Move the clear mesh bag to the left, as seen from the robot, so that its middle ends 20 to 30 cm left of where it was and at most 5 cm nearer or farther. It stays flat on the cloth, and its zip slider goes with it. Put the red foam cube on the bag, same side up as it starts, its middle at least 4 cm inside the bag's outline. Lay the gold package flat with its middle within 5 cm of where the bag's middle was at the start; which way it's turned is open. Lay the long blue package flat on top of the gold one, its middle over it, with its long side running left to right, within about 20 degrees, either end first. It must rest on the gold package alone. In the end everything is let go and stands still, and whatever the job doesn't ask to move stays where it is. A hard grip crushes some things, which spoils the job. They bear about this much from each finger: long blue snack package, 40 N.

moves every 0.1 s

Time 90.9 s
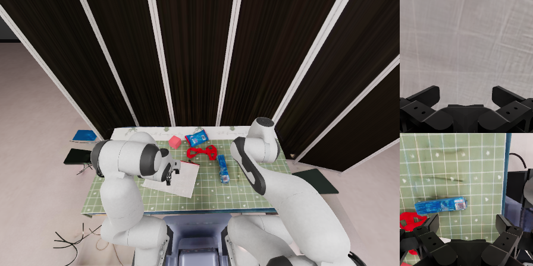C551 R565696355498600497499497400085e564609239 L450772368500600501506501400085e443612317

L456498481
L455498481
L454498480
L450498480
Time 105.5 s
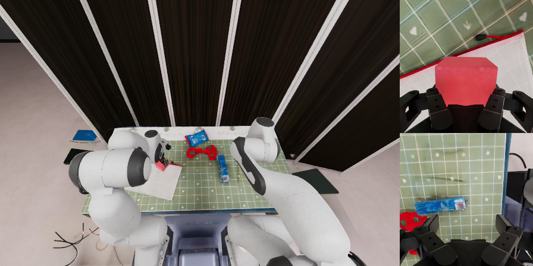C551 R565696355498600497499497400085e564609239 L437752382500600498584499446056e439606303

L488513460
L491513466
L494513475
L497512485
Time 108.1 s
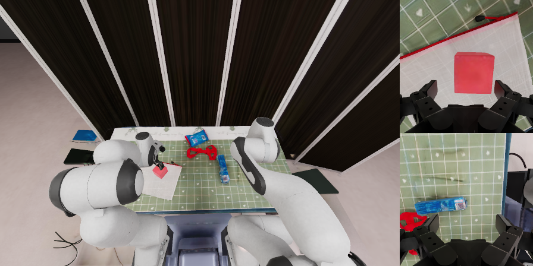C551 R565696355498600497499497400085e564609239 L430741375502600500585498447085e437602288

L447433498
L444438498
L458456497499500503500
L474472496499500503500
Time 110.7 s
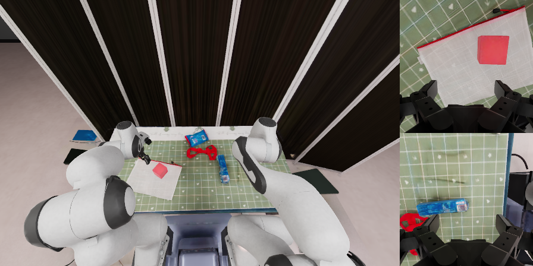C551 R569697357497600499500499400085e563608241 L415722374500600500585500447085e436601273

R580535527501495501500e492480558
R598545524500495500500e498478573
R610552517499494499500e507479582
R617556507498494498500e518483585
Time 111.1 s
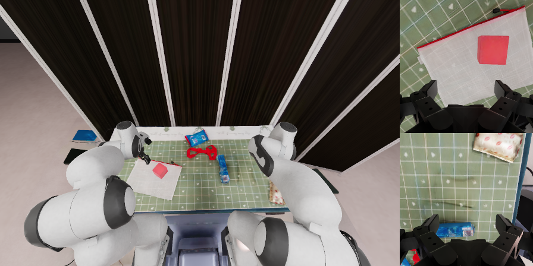C551 R597708362496600503505503400085e561603255 L415722374500600500585500447085e436601273

R616557497497493497500e527488583
R609555487497493497500e534494575
R596550481497494497500e537499564
R577542480497495498500e534502550
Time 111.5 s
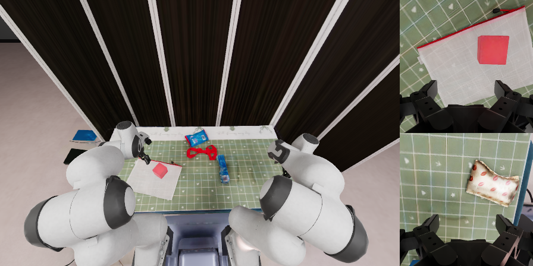C551 R628723357498600502510502401085e567601273 L415722374500600500585500447085e436601273

R554530486497496498500e527503535
R531517495498497498500e518503522
R515508502499497498500
R507503505499497499500
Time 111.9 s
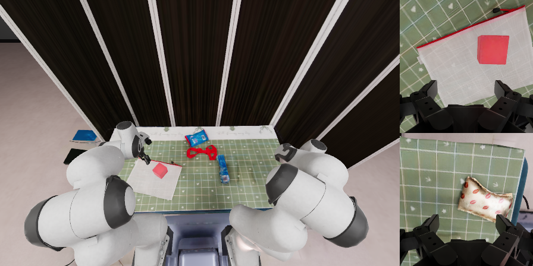C551 R638729354499600500511501401085e572601280 L415723374500600499585500447085e436601273

R505501504
R505502504
R504502503
R503503503
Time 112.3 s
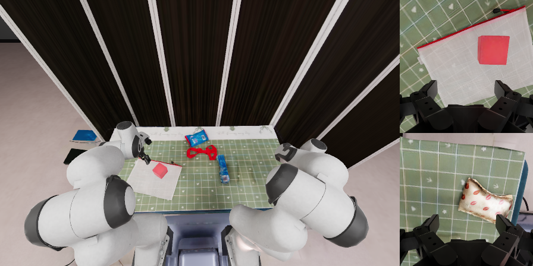C551 R638728354500600500513501401085e572601280 L415723374500600500585500447085e436601273

R503503503
R502503502
R502502501
hold
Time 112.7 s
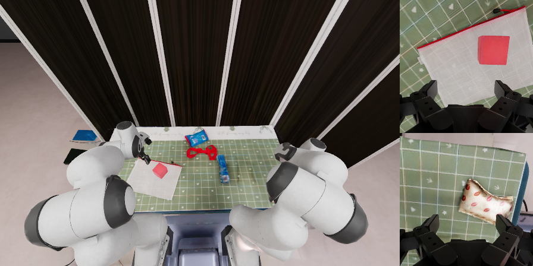C551 R639729355500600499513500401085e573602281 L415723374500600500585500447085e436601273

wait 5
R498499499
R498499499
hold
L502500502500502500500e500500501
L508500507500507501500e500500506
L519501516500516501500e501500514
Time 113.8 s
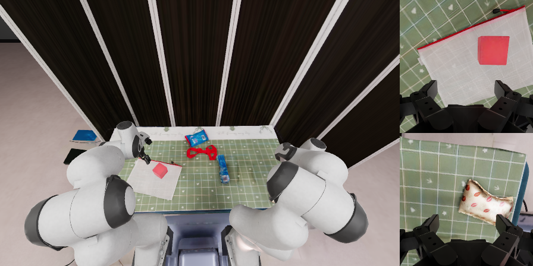C551 R639729355500600499513499401085e573602282 L415723375500600500583500444085e436601274

L532502526499526502500e502500523
L547505535499535503500e505501533
L562508542498543504500e509503543
L576512545498549504500e513505549
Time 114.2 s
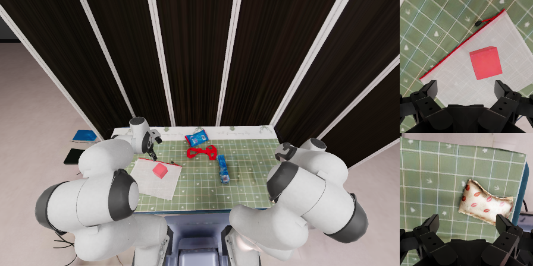C551 R639729355500600499513499401085e573602282 L429723384497600501559502419085e437601281

L590516545498555504500e518508554
L602519542497560504500e523511556
L613522536497563503500e528514556
L622524528497565502500e533518553
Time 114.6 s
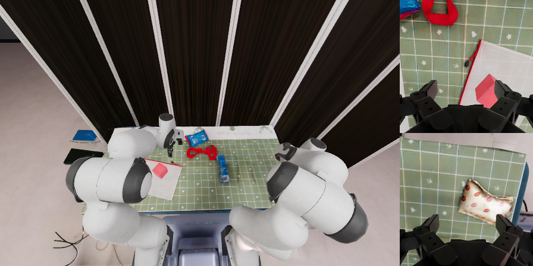C551 R639729355500600500513500401085e573602282 L461729396495600501500501400085e444604296

L629527517497566501500e538521549
L632528505497566501500e543523544
L630529494497564500500e545525538
L625529484497561500500e545527532
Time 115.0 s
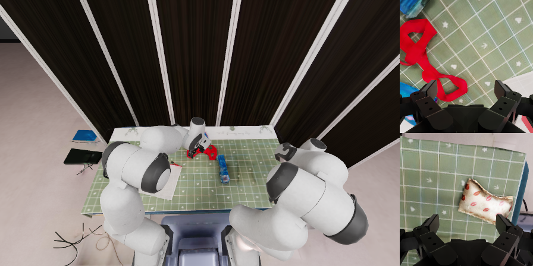C551 R639729355500600500513500401085e573601281 L502738396496600502437498423085e456610308

L617527476498557499500e544527526
L607525471498552498500e541526520
L593521469498545498500e536524515
L577517471498538498500e530520511
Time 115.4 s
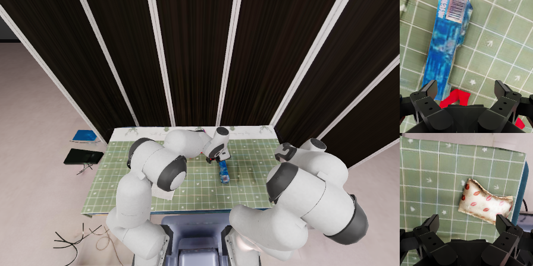C551 R639729355500600500513500401085e573601281 L536747385498600500406498466085e468617315

L558511477499530498500e523516507
L538505487500521498500e514511505
L520500496500512499500e506505502
L508496502501506499500
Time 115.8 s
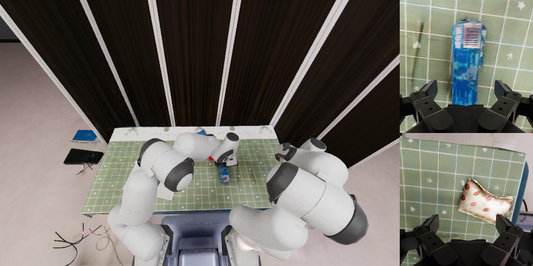C551 R639729355500600500513500401085e573601281 L548751379499600499401499485085e474621316

L503493504501503499500
L502493504
L501493504
L501493503
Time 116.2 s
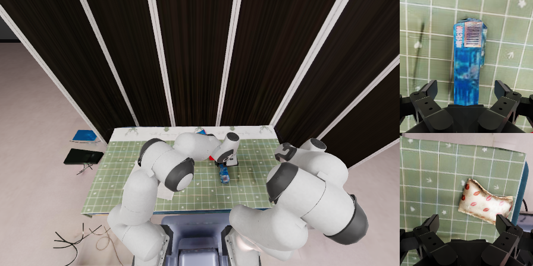C551 R639729355500600500513500401085e573601281 L548750380500600500401500486085e474622317

L501494503
L500495502
L499496500
L499497499
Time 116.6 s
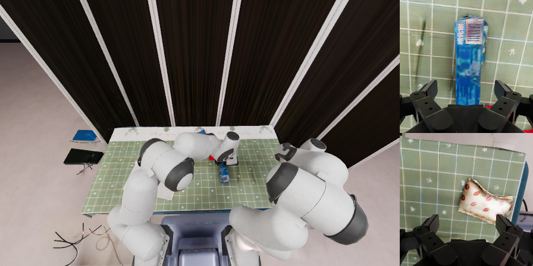C551 R639729355500600500513500401085e573601281 L549750381500600500401500487085e474622317

L499497498
L499498497
L499498497
L499498497
L498498498
L498498498
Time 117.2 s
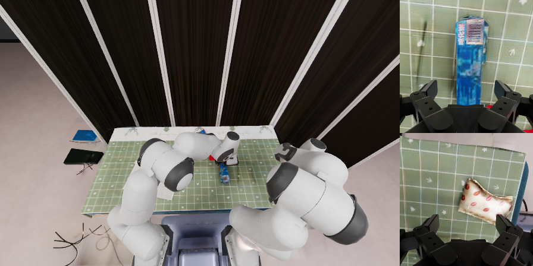C551 R639729355500600500513500401085e573601281 L549749381501600500401501488085e474622317

L497499498
L497500498
L497500497
L497500498
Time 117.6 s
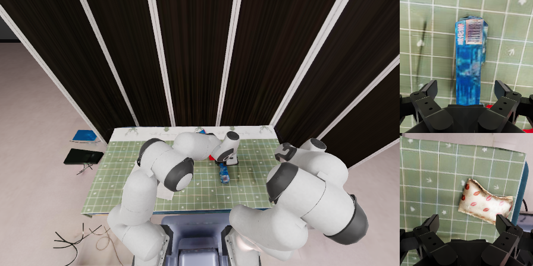C551 R639729355500600500513500401085e573601281 L549749381500600500401500487085e474621316

L498500498
hold
hold
hold
hold
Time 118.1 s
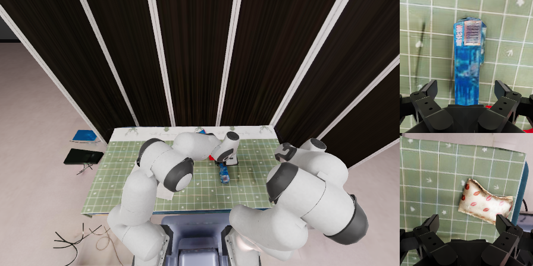C551 R639729355500600500513500401085e573601281 L548749380500600500401500488085e473621316

L501513503500501500489
L502526506500502500489
L502535506500502500490
L505542507
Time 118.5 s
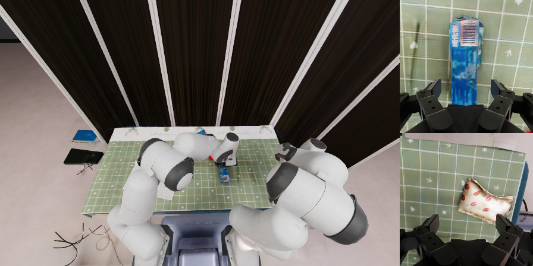C551 R639729355500600500513500401085e573601281 L547752380499600500401499489074e474622317

L507545507
L507545508
L508534509501500499465
L508523510501500499465
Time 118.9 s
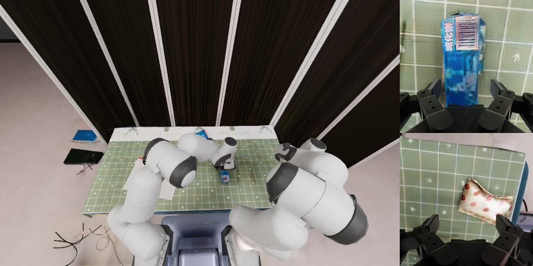C551 R639729354500600500513500401085e573601281 L546762379499600498401498490066e476626321

L510514511501500499466
L510509512502500498481
L510508511
L509509510
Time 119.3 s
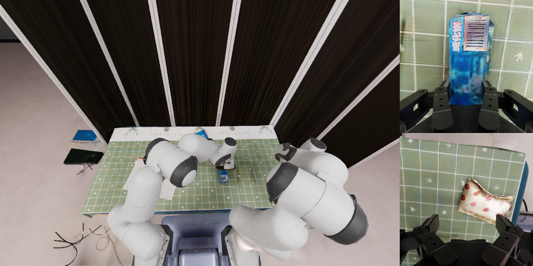C551 R639729354500600500513500401085e573601281 L547763380499600499401499489040e477627322

L508509509
L507509507
L505508505
L503507502
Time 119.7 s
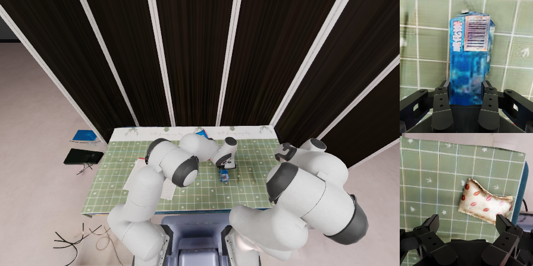C551 R639729354500600500513500401085e573601281 L548763382500600500401500489040e478628322

L502506501
L501506500
L500483498
L499460497
L497438496
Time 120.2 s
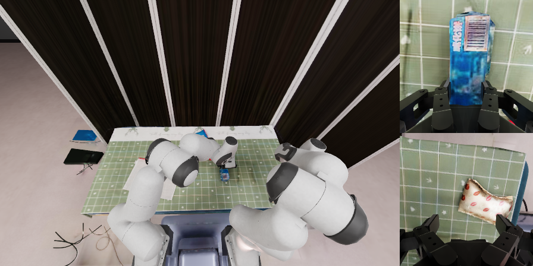C551 R639729354500600500513500401085e573601281 L549761383501600501401501489040e477628322

L494419493
L491429489
L490448486
L489471484496499500500
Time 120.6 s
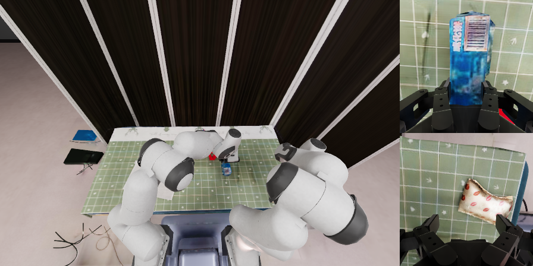C551 R639729354500600500513500401085e573601281 L550745386500600504400501490040e474622317

L488487482495499500500
L488493482495499500500
L489492483495499500500
L491490487497499500500
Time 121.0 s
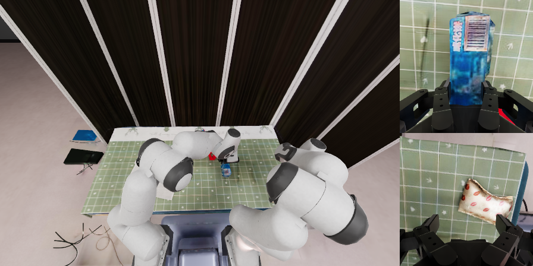C551 R639729355500600500513500401085e573601281 L549745383500600501401500489040e473621316

L493488491
L495490494
L498493497
L499498499
